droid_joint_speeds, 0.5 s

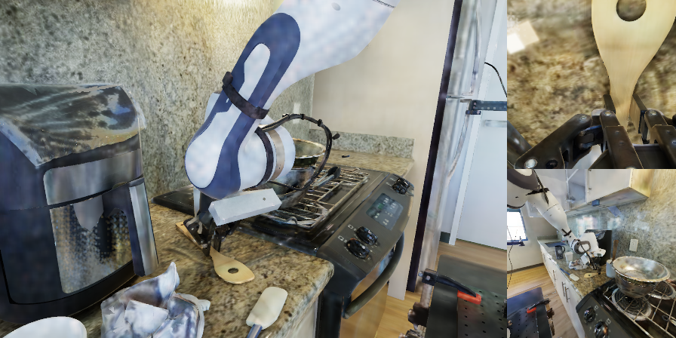R joints -131 -37 144 -122 37 162 7, 613 86 15, 24 -9 -97, 36 93 0, 22. Camera 209 551 355, 52 -81 -25, -84 -55 2

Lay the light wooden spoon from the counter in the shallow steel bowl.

[0.65, 0.64, -0.58, -0.51, -0.51, 0.19, -0.08, 1.00]
